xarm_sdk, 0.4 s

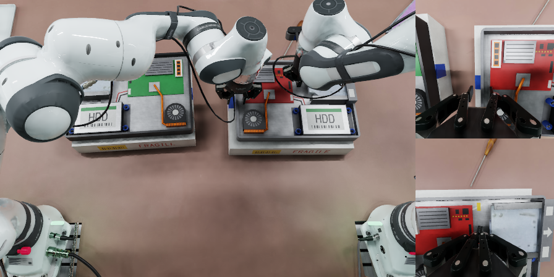R 454 -277 100, -1 -8 -100, 0 -100 8, 0. L 390 -69 100, 0 0 -100, 1 -100 0, 44. Camera -95 19 1042, 35 0 -94, 0 -100 0
right.set_servo_cartesian([454.3, -276.7, 100.4, 175.6, 0.3, 0.2])
right.set_gripper_position(0)
left.set_servo_cartesian([390.3, -69.0, 100.3, -179.8, 0.1, 0.7])
left.set_gripper_position(426)

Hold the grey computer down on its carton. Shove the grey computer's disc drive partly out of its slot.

right.set_gripper_position(1)
left.set_servo_cartesian([391.0, -68.2, 99.7, -179.7, 0.3, 0.8])
left.set_gripper_position(422)
